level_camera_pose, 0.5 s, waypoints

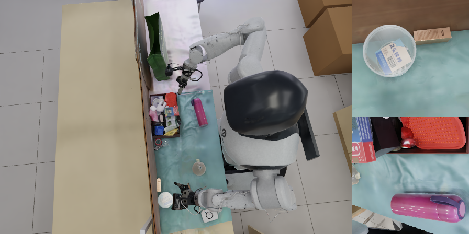R 18 1284 542, -39 76 -52, 4 58 82, 120. L -13 1299 -76, -82 57 4, 4 -1 100, 120. Camera 1489, 0 96 27, 100 0 0
R505821386461576448504558582120 L497825231418557504504499600120

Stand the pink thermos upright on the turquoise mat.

R524839381494588453536546582120
